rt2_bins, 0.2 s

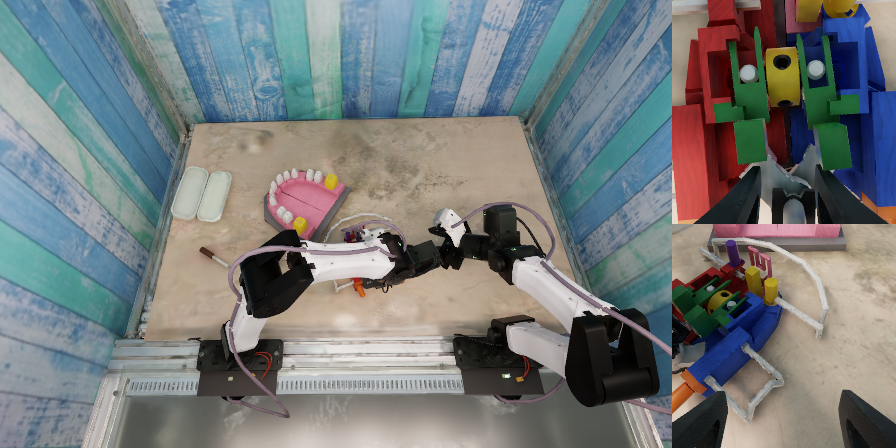R 250 -156 101, 43 72 -55, 86 -51 0, 59. L 199 -23 51, 42 11 -90, 28 -96 1, 30. Camera -176 59 924, 50 1 -86, -1 -100 -2

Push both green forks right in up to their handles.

0 128 128 128 128 128 128 87 129 127 128 128 128 128 171
